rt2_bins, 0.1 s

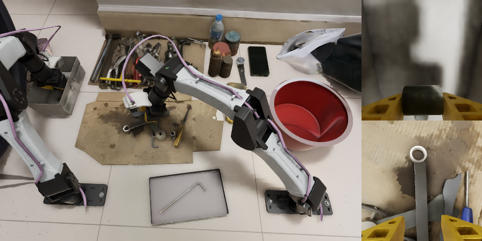R 274 146 75, -15 50 -85, 91 41 8, 35. L 398 523 53, 9 3 -100, 1 -100 -3, 33. Camera -83 -6 722, 46 4 -89, 4 -100 -2

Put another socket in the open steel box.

0 128 128 128 129 128 128 161 128 128 128 128 128 128 255
